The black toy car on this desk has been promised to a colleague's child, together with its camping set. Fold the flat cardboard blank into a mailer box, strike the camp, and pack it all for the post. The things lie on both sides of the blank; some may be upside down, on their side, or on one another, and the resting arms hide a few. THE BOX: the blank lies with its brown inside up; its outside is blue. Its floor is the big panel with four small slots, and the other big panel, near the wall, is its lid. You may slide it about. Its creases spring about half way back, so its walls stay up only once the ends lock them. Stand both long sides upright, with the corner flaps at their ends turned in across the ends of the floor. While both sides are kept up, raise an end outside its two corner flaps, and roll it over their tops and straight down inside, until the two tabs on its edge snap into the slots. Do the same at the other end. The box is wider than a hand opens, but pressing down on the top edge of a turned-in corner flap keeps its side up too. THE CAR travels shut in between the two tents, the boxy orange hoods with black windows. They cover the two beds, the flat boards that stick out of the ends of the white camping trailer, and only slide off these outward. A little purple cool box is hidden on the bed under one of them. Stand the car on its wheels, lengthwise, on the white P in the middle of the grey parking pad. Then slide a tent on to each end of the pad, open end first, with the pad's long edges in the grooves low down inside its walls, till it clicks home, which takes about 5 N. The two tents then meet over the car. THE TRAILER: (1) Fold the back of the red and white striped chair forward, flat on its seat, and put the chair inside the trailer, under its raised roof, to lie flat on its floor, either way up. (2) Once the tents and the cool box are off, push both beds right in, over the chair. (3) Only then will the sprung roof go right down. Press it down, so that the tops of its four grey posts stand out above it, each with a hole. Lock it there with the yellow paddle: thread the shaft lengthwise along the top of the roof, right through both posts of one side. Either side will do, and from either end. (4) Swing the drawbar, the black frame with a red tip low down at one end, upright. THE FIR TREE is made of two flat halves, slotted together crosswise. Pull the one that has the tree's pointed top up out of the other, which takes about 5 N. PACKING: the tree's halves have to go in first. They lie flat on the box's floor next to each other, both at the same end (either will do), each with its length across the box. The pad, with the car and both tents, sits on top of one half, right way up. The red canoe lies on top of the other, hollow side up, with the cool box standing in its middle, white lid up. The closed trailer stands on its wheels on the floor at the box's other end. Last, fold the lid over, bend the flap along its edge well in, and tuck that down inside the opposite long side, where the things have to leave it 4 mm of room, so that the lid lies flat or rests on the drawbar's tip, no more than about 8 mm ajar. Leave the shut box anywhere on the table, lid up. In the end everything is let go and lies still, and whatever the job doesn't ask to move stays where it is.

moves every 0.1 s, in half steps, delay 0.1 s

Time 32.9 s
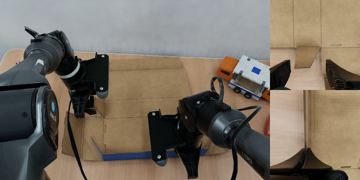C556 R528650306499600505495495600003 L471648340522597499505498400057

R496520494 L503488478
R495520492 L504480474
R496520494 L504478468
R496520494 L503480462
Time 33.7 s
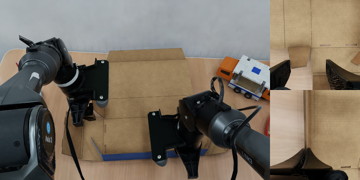C556 R528650306499600505495495600003 L472645333522598503505502400057

R496520494 L504500448494498496500
R496520494 L504504448494500496500
R496520494 L507508449492500497500
R496520494 L507510453492498497500
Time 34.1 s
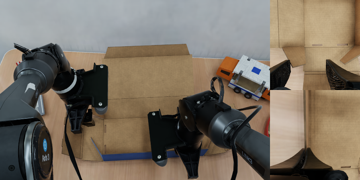C556 R528650306499600505495495600003 L472644329522597504505503400057

R496520494 L507512455492498497500
R496520494 L505514456492498497500
R495520492 L505516458492498497500
R496520494 L505516460492498497500
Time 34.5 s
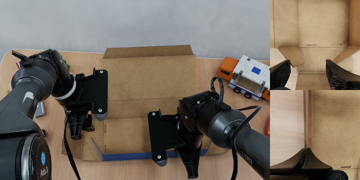C556 R528650306499600505495495600003 L472643325522597505505503400057

R496520494 L505516462492498497500
R495520492 L506516468492498497500
R496520494 L506514472492500497500
R496520494 L506514476492500497500
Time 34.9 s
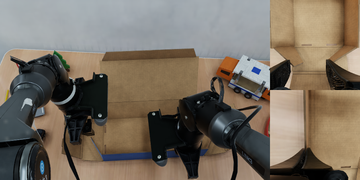C556 R528650306499600505495495600003 L472644323522597504505503400057

R496520494 L505514478492498497500
R496520494 L505512478492498497500
R496520494 L507512478492498497500
R495520492 L507514478492498497500
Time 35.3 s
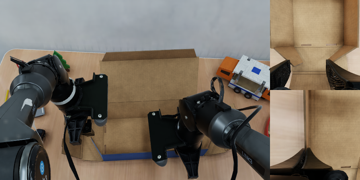C556 R528650306499600505495495600003 L472644322522597504505503400057

R496520494 L505512482492500497500
R496520494 L505512484494500496500
R495520492 L505510484494498496500
R495520492 L505510484494498496500
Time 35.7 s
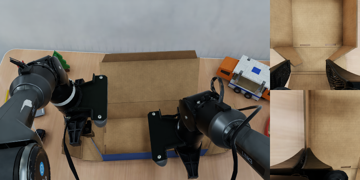C556 R528650306499600505495495600003 L472644322522597504505503400057

R496520494 L505510484492498497500
R496520494 L505510484492500499500
R495520492 L505510484494500498500
R495520492 L507512480494500498495
R496520494 L506514474492500499494
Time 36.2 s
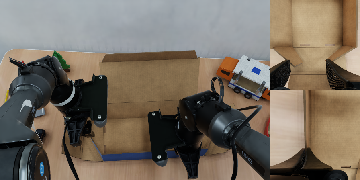C556 R528650306499600505495495600003 L472644322523597504505503400057

R496520494 L508514471494500498500
R496520494 L506512474
R495520492 L507516480
R495520492 L505518490
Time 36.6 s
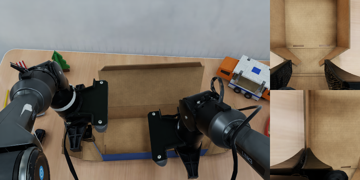C556 R528650306499600505495495600003 L473646318523597501505500400053

R496520494 L504512496
R496520494 L502508502
R496520494 L502508500
R496520494 L504508500
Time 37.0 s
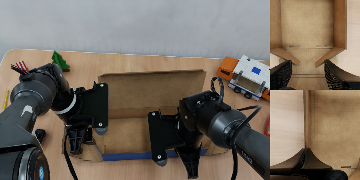C556 R528650306499600505495495600003 L473646317523597500505499400053

R495520492 L510508497
R495520492 L518508497500502498500
R496520494 L522510497
R496520494 L524510496
R495520492 L524510498
R495520492 L526510496
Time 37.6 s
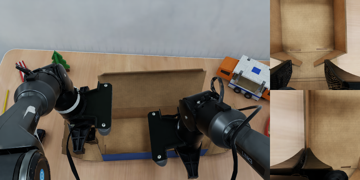C556 R528650306499600505495495600003 L475646317523597501503500400053

R496520494 L526512496
R496520494 L524512496
R496520494 L518512495
R495520492 L512512495
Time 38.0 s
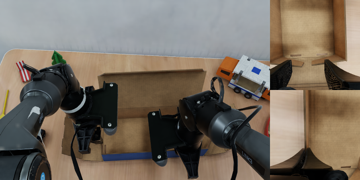C556 R528650306499600505495495600003 L478646317523597501502500400053

R495520492 L510512495
R496520494 L508512495
R496520494 L508512495
R496520494 L508512495
R495520492 L508512495
R496520494 L508512495
R497516492494500500514 L506512496
R497512492494500500509 L506512496
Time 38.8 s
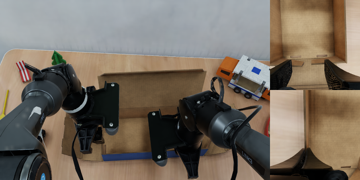C556 R528650306499600505495495600003 L478646318523597500502500400053

R497506490494500500514 L506512496
R496488498500498502507 L506512496
R496462496 L506512494
R496436496500500504500 L506512496
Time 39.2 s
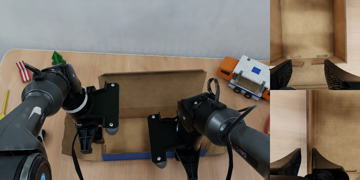C556 R529653304500600501495499600019 L479646318523597501502500400053

R516426503501526508500 L506512496
R537432512501550514500 L506512496
R566444522499582520500 L506512494
R582452531502604526500 L506512496
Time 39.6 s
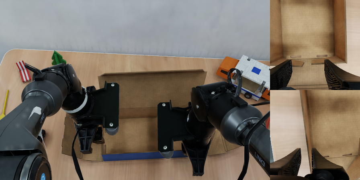C556 R533644305497600502512499599019 L479646318523597501502500400053

R593454538504612528500 L506512496
R595454540504612530500 L506512494
R595454542506606532500 L506512494
R595458540506600532500 L506512496
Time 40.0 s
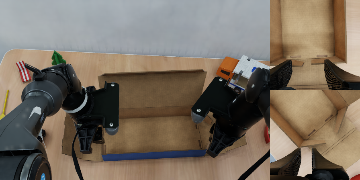C556 R550638311486599509569503572019 L479646318523597501502500400053

R595458540508594532500 L506512496
R595458542510588533500 L506512494
R595456542512582533500 L506512496
R597456542512576533500 L506512496
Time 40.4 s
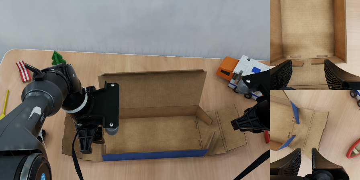C556 R567633317479595523596515526019 L479646318523597501502500400053

R562466530510548523500 L506512494
R527476516507524514500 L506512494
R503484508504506506500 L506512496
R494486504 L506512496
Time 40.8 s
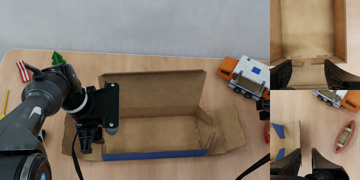C556 R578630321477592533597525499019 L479646318523597501502500400053

R494486504 L506512494
R494488504 L506512494
R496488504 L506512496
R498490504 L506512496
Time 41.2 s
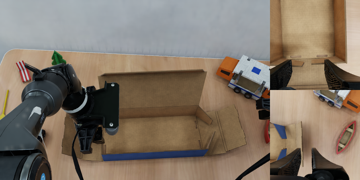C556 R577629321476591533597526499019 L479646318523597501502500400053

R500494502 L506512496
L506512496
L506512494
L506512494
R500520504496494504500 L506512496
R498544506493488509500 L506512496
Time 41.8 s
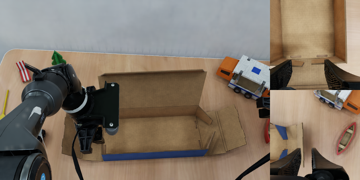C556 R577629322476591534596526499019 L479646318523597501502500400053

R495562508489482515500 L506512496
R493570509487480517500 L506512496
R486568507491484511500 L506512494
R482564503494490506500 L506512496
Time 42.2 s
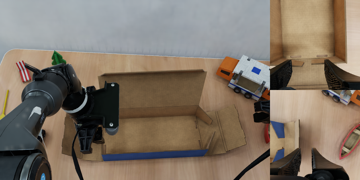C556 R577637323467590527594534504019 L479646318523597501502500400053

R480564501498494502500 L506512496
R480568499498496502500 L506512494
R476548500 L506512496
R470526498498498504500 L506512494
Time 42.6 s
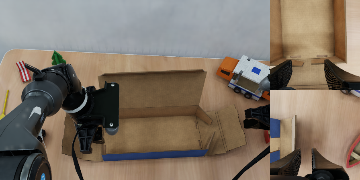C556 R574645323463590524593536506019 L479646318523597501502500400053

R466502496499498512500 L506512494
R465488492499500518500 L506512496
R457486491498500524511 L506512496
R447488490498498530511 L506512494
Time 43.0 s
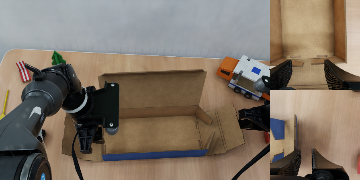C556 R569646323458588524591541506022 L479646318523597501503500400053

R441496488498500530512 L506512494
R439504488498500530507 L506512494
R441510488498500526500 L506512496
R445512488498498524500 L506512496
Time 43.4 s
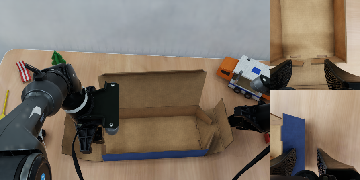C556 R562644323447581526584554504036 L479646318523597501503500400053

R447516488497498520500 L506512494
R447518486495496520500 L506512494
R449512485495494516500 L506512496
R451508487495494512500 L506512494
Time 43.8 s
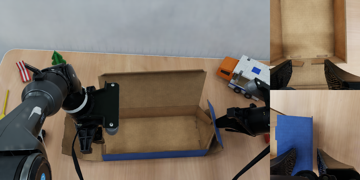C556 R556645322441576527579561503036 L479646318523597501503500400053

R451504487495492510500 L506512496
R449500485495490508500 L506512496
R451500485496492500500 L506512496
R449504483496492494500 L506512494
